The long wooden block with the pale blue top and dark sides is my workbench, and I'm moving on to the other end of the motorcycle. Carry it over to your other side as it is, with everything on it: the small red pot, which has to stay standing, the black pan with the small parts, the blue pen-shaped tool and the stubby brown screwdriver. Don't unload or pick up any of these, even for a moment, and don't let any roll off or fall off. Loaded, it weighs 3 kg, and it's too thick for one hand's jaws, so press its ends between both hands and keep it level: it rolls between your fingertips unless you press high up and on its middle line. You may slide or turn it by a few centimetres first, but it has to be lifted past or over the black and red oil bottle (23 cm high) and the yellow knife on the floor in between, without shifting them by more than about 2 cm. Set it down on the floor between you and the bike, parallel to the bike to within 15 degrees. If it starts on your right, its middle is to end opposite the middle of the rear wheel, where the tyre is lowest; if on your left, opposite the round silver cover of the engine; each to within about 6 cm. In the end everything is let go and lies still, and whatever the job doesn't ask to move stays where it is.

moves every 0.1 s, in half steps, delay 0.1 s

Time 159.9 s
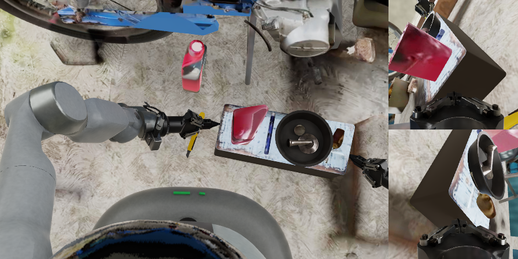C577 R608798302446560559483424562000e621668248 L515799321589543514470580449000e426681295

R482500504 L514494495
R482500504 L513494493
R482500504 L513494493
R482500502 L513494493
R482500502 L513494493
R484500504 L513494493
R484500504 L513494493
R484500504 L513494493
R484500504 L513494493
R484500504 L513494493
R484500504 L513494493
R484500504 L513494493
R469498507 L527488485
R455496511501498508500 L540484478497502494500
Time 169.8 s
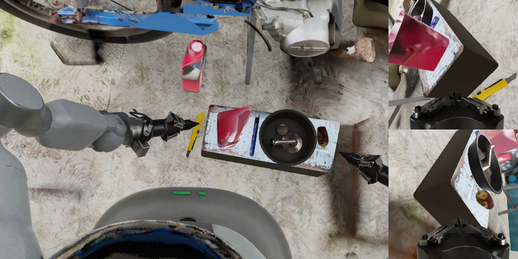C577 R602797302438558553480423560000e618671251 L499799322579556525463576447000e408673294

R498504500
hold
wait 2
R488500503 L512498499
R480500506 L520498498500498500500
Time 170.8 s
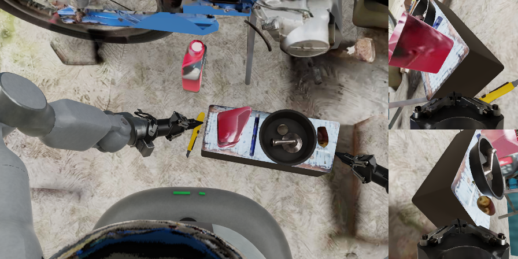C577 R598798303437557553480422560000e617671252 L502798322579556526463577447000e409673295

L503502492
R496500502 L507500491
R490500503 L511498489
R488500501500500502500 L517498488498502498500
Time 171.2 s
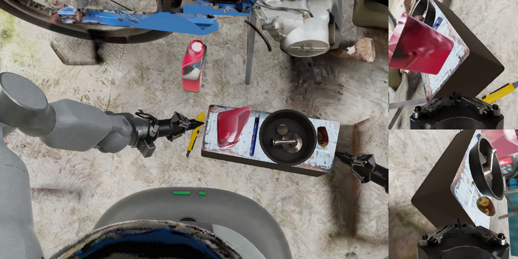C577 R598798303437557553479422560000e618671252 L503798322579556526463577447000e409673295

R486498501 L517496488
R486498501 L513496493
R486500501 L511498491
R486500501 L511496491
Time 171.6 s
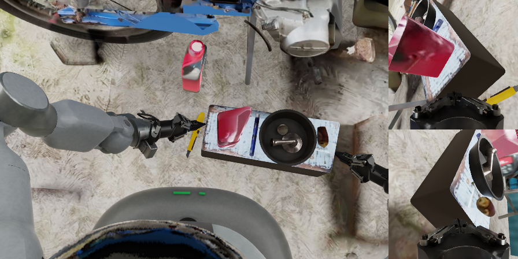C577 R598798303438558553479422560000e618670252 L504798321579556526463576447000e410673295

R486500501 L511496493
R486500501 L511496491
R486500501 L511496491
R488500501 L511496491
R488500501 L511496491
R486498501 L511496491
R486498501 L511498493
R488500501 L511498493
R488500501 L511496493
R488498501 L511496493
R486498501 L511496493
R496500498 L502498496
R504500498 L494500499
R508500497 L490502501500500500500
R506500497 L492502501
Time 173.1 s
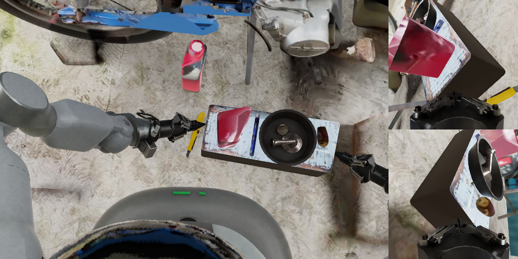C577 R598798303437557553480422560000e617671252 L504798321579556525463576447000e410673295

R504500498 L496502500
R498500500 L504500496
R494500501 L508500495
R490500501 L511498493500502498500
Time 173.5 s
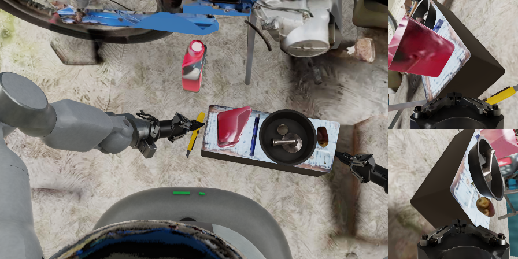C577 R598798303437557553480422560000e617671252 L504798321579556526463576447000e410673295

R484500502 L515496492
R484498502 L515496492
R484498502 L515496492
R484498502 L515496490
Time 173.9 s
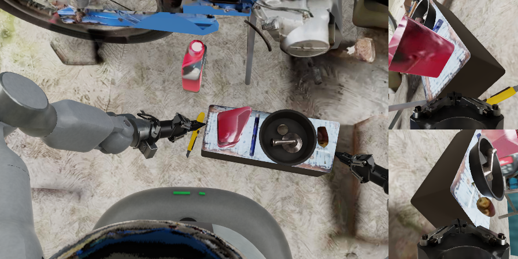C577 R598798303438558553479422560000e618670252 L504798321579556526463576447000e410673295

R484498502 L515494490
R484498502 L515494490
R484498502 L515494490
R484498502 L515494490
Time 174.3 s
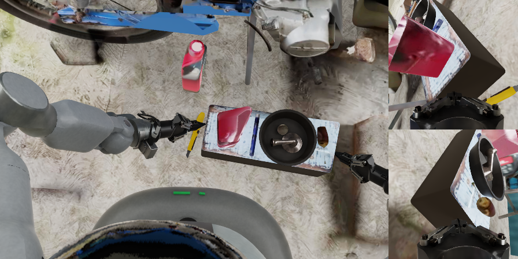C577 R598798303438558553479423560000e618670252 L504798321579556526463576447000e410673295

R484498502 L515494490
R484498502 L515494490
R484498502 L515494490
R484498502 L515494490
R484498502 L515494490
R484498502 L515494490
R484498502 L515494490
R480498504499498506500 L519492490
R476498504499498506500 L523488490498502496500
R474498505 L527486487497504494500
R472498505 L529486485497504494500
R472498505 L529486485497504494500
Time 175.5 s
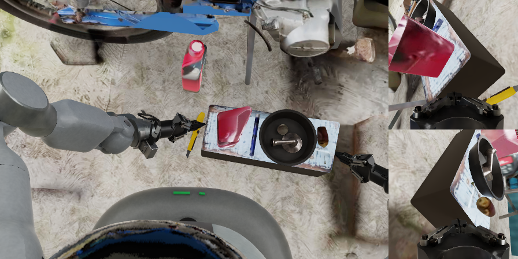C577 R598798303438558553480423560000e618670253 L504798321578556526463576447000e410673295

R472498505501498506500 L529486487497504494500
R472498505501498506500 L529486487497504494500
R473498507501498506500 L529486485499504494500
R473498507501498506500 L529486485499502494500
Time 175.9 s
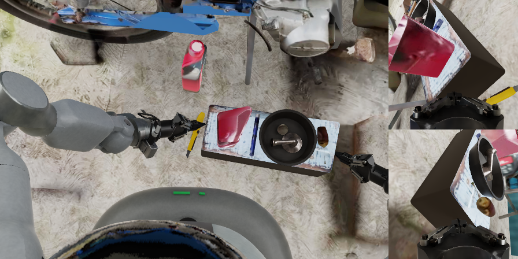C577 R598798303438558553480423560000e618670253 L504798321578557526463576447000e410673295

R472498505 L529486487499502494500
R472498505 L529486487497504494500
R473498507 L529486487497504494500
R473498507 L529486487499504494500
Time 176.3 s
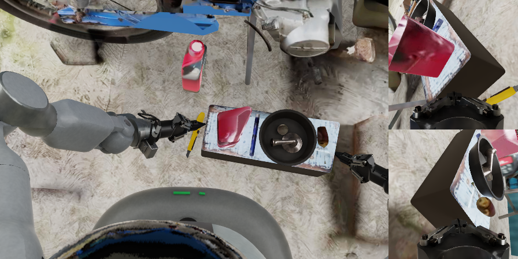C577 R598798303438558553480423560000e618670253 L504798321578557526463576447000e410673295

R472498505 L529486485499504494500
R472498505 L529486487499504494500
R473498507 L529486487499502494500
R473498507 L529486487499502494500
R459496510501498508500 L544478479497504490500
R447492513501498510500 L560472474497506488500
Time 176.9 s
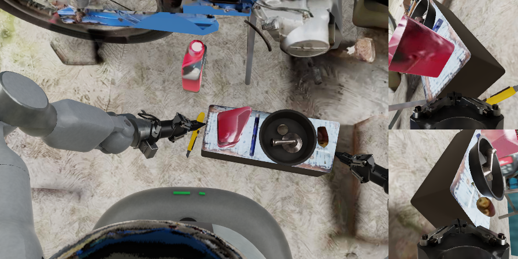C577 R598798303438558553480423560000e618670253 L504798321578557526463576447000e410673295

R437490516501496512500 L569464471497508486500
R428488521503496514500 L581458468496508484500
R424484526504496516500 L589452465496508482500
R420480528504496516500 L597446464496508480500
R420476528504496516500 L595440466496508480500
R421470530504496516500 L595436466496508480500
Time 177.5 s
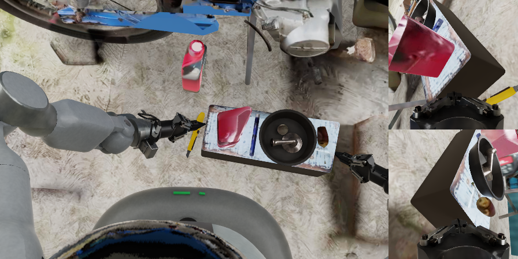C577 R597798303438558553479423560000e618670253 L504798321578557526463576447000e410672295

R420466528506498516500 L595432466498510480500
R422462528506498518500 L597430462496510480500
R424466526504498518500 L596434458496510480500
R428466527504498516500 L596438456496510480500
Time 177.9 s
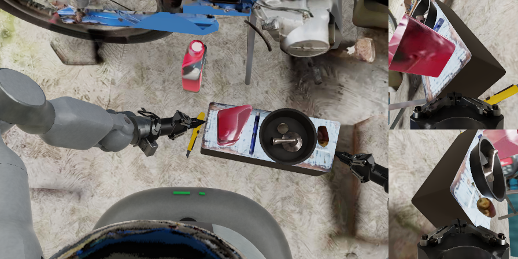C577 R597797303438558553479423560000e619668253 L504796322578557527463576447000e409671296

R432468527504498516500 L596442456496510480500
R438470524506498516500 L600442456496510480500
R446474523506498516500 L608444453496510480500
R454476521506500516500 L616444450496510480500
